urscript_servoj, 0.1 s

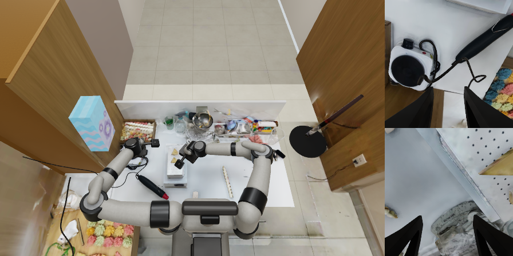R joints -77 20 -84 -108 -9 27 -71, 349 82 205, 1 1 -100, 59 81 1, 55. L joints -86 84 -85 -115 12 34 -67, 341 344 285, 0 0 -100, -97 -26 0, 33. Camera -111 47 1346, 50 2 -86, 1 -100 -1
servoj([-1.3396, 0.3505, -1.4720, -1.8877, -0.1596, 0.4715, -1.2316]) # right
rq_move(99) # right
servoj([-1.5040, 1.4668, -1.4850, -2.0072, 0.2053, 0.5898, -1.1715]) # left
rq_move(161) # left

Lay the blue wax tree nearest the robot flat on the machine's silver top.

servoj([-1.3555, 0.4761, -1.4955, -1.9582, -0.1425, 0.4861, -1.2023]) # right
rq_move(220) # right
rq_move(160) # left
